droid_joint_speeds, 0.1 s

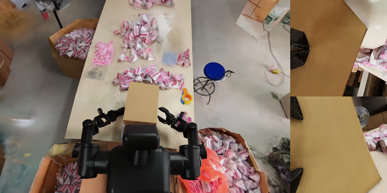R joints -15 -19 5 -49 -94 59 20, 471 -120 194, 59 78 -21, -35 0 -94, 95. L joints -15 22 -4 -53 105 59 -3, 484 130 194, 57 -76 -31, 43 -4 90, 0. Camera -96 -17 1546, 46 -1 -89, 1 -100 1

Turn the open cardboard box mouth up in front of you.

[0.07, 0.01, -0.02, -0.16, -0.07, 0.01, -0.09, 0.00, 0.04, -0.01, -0.01, -0.12, 0.02, 0.03, 0.01, 1.00]
